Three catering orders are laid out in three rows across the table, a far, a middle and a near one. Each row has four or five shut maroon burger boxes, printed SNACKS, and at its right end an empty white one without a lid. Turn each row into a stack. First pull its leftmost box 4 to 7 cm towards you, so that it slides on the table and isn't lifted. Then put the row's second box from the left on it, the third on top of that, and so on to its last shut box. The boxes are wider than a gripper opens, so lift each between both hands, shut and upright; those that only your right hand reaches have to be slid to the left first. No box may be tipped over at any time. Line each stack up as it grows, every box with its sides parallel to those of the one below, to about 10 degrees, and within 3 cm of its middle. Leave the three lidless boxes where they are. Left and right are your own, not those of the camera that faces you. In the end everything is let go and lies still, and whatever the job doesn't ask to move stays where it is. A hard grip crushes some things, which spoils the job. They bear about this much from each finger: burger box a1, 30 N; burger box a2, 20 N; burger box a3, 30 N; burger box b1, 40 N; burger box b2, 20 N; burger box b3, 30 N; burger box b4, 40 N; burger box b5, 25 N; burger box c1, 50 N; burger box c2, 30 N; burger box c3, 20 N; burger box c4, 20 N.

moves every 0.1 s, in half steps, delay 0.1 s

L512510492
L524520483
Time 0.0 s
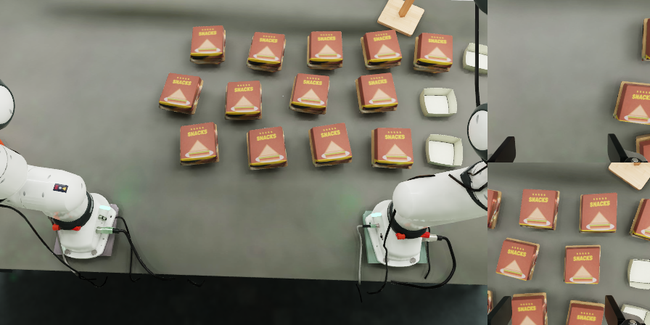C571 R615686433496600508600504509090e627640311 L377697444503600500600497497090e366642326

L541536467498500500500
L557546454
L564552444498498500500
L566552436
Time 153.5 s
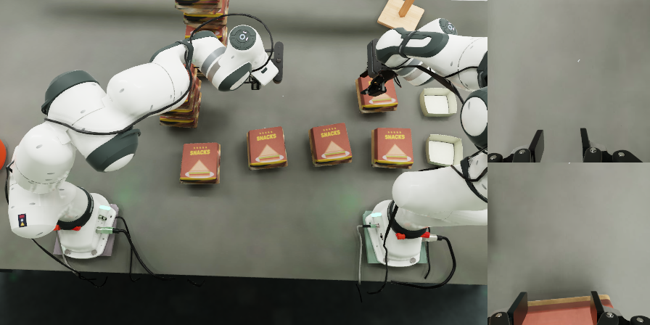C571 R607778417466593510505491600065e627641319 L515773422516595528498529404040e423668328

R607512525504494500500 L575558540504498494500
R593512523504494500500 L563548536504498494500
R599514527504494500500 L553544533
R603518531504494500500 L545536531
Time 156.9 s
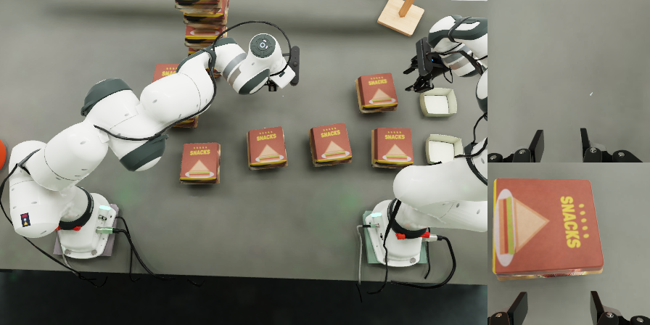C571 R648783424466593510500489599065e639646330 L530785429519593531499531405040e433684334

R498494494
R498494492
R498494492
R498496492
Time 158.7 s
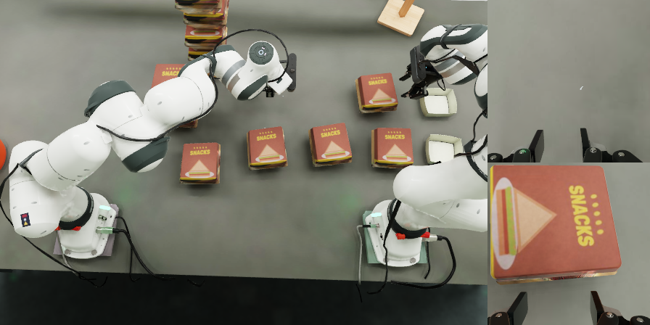C571 R647792421468594510502490599065e640648334 L527794427517594530499530405040e434687334

R470596517502498506500 L516578516504500496500
R461574519502500506500 L518558518
R445546520504504506500 L520532517
R432526518504508506500 L525514519502500494500
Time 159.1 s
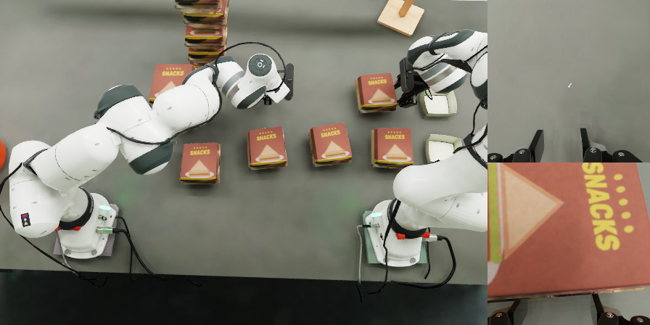C571 R643804420468594510503491600065e642652342 L526805427516594530498531405040e436693335

R418516512504512506500 L524508517502500494500
R410514502502516504500 L522508517
R404514499500514504500 L520510515
R400510497500510502500 L520512513
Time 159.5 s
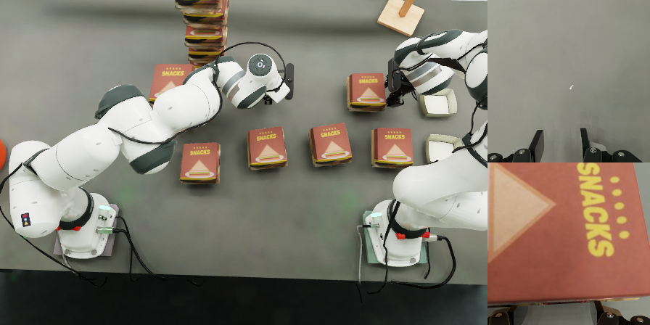C571 R632806422467593513508489599065e640653343 L527805427517594530499531405040e437693335

R402508501500506502500 L518512514
R402506503 L512510512
R402506505 L508506508
R400508505500504504500 L504502504
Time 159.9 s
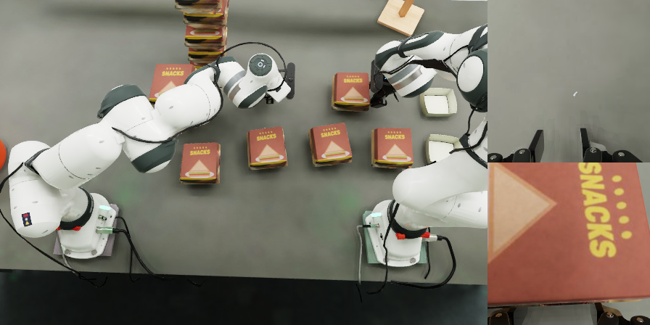C571 R618806422467593514510489599065e635653344 L529806429518593531499532405040e437696337

R424508504500504504500
R424512504 L500496496
R422514504 L498496496
R408516507498504504500 L496498496
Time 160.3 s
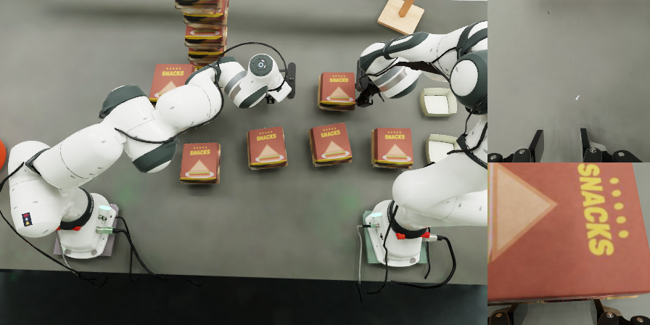C571 R605805422467593515511488599065e631653345 L530807429519593531499532405040e437697337

R422518506 L496498496
R418520508 L496498496
R414520514498504506500 L496498496
R402520517498504506500 L496498496
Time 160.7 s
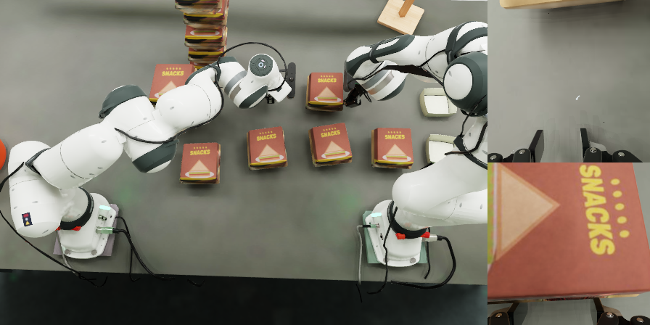C571 R594804421467593514511488599065e627653345 L530807429519593531499532405040e437697337

R419520520500504506500 L496498496
R417522520500502506500 L496498496
R421522520498504506500 L496498496
R423522520498504506500 L496498496
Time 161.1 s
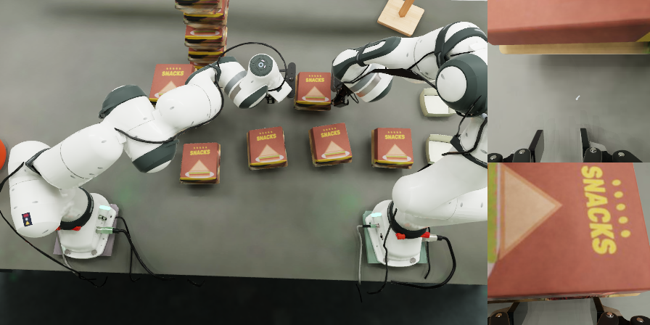C571 R583804422466593515511488599065e624654346 L530807429519593531499532405040e437697337

R429522520498504504500 L496498496
R437522520 L496498496
R454522517 L496498496
R465524519 L496498496
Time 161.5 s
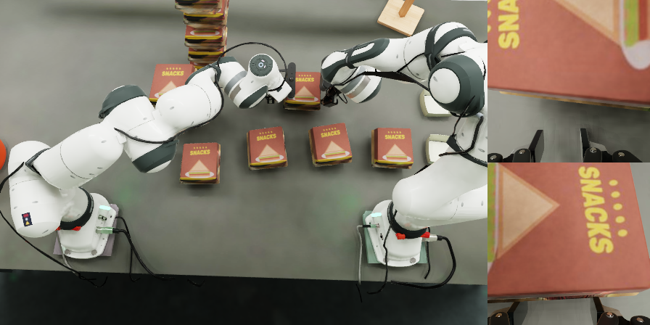C571 R573804422465592515512488599065e620655347 L530807429519593531499532405040e437697337

R473524519 L496498498
R475524519
R473524519
R472524517
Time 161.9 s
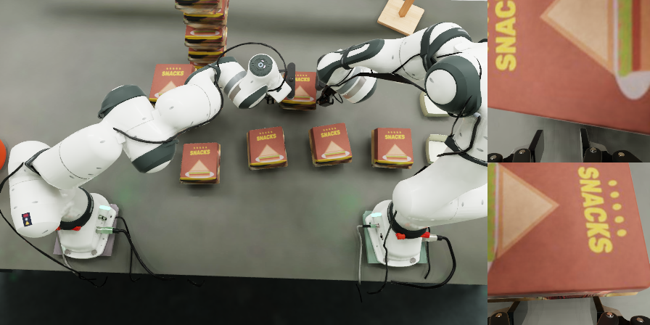C571 R570804422465592515513489599065e619656348 L529806429519593531499532405040e437696337

R470524517
R472524517
R478524517
R484524516
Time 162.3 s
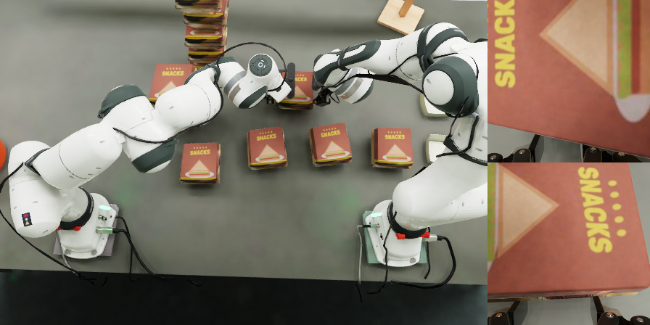C571 R567804423465592515513489599065e618656348 L529806429519593531499532405040e437696337

R490524516
R492524516
R492524514
R494518510
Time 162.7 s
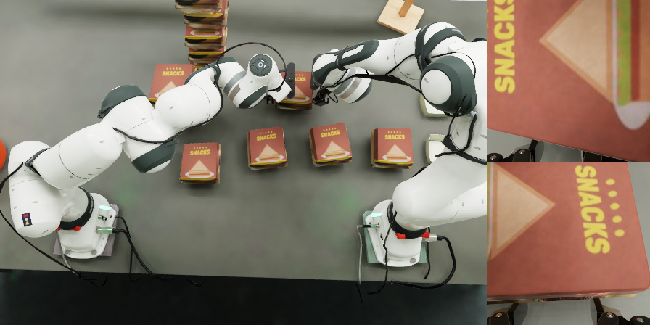C571 R566805424465592515513489599065e617657349 L529806429519593531499532405040e437696337

R496512504
hold
R500494498
R502490498
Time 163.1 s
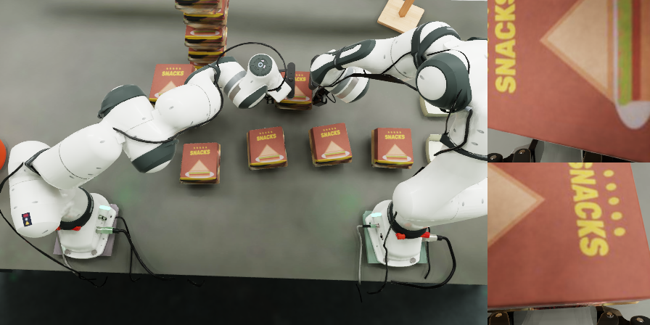C571 R566808425465592514513490599065e617660352 L529806429519593531499532405040e437696337

R502490496
R502492496
R502492496
R502492496
R502492496
R502492496
R502492496
R502494494
R502496492
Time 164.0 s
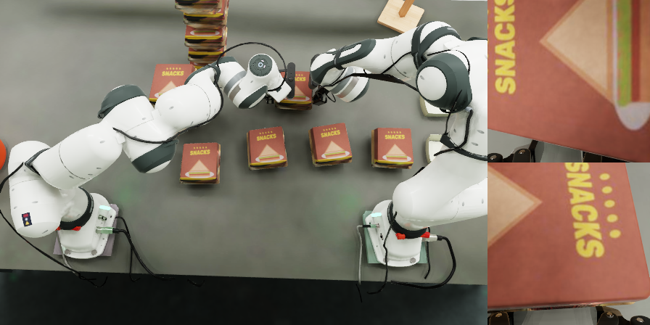C571 R565807426464592515513489599065e617659352 L529806429519593531499532405040e437696337

R502498492
R502500492
R502500494
R500500496
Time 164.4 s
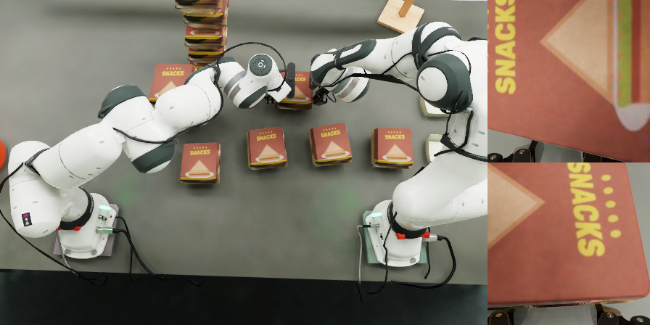C571 R566807425465592515513489599065e617659351 L529806429519593531499532405040e437696337

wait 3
R492500498500502502500 L508502504502504500500
R486500498500506502500 L514502504502506500500
R484500498500508502500 L518502506502508500500
R484502500500510502500 L522502507502510500500
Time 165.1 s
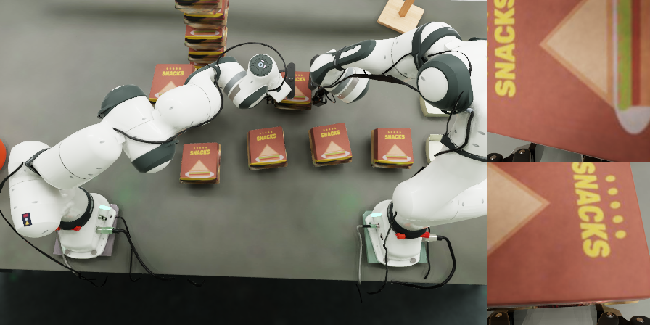C571 R565807424464592514513490599065e617659351 L529806429519593531498532405040e437696337

R486502502502508500500 L520500507500508500500
R488500502502506500500 L518500508500506500500
R488482502502506500500 L516482508
R490464502 L516462508
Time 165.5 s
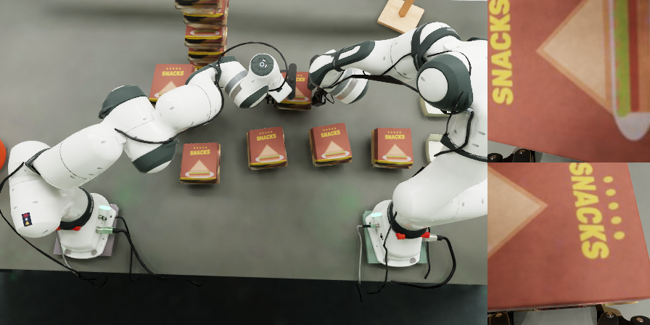C571 R564807424465592515515489598065e616658351 L530806428518594530496532405040e437696337

R490452502 L518450508
R490444498 L516438506
R488456496 L516448502
R486470494 L514462498
